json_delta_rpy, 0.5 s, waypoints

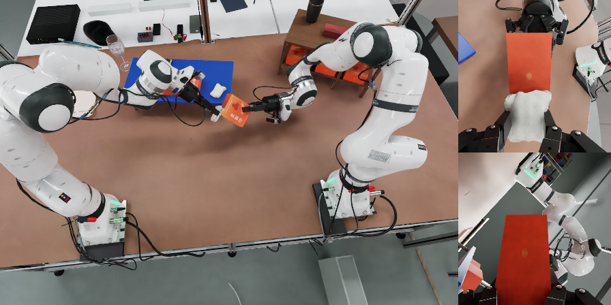R 347 -115 178, -23 95 20, -65 -30 69, 50. L 325 6 206, -33 -69 -64, -65 -33 68, 42. Camera -320 -10 1136, 43 -3 -90, -10 -99 -2

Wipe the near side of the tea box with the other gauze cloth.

{"right": {"position": {"x": -1.6, "y": 0.6, "z": -2.1}, "rotation": {"roll": 0.0, "pitch": 0.2, "yaw": -0.1}, "grip": 0.12}, "left": {"position": {"x": -8.4, "y": 5.8, "z": 0.7}, "rotation": {"roll": 0.2, "pitch": 0.3, "yaw": -0.4}, "grip": 0.02}}
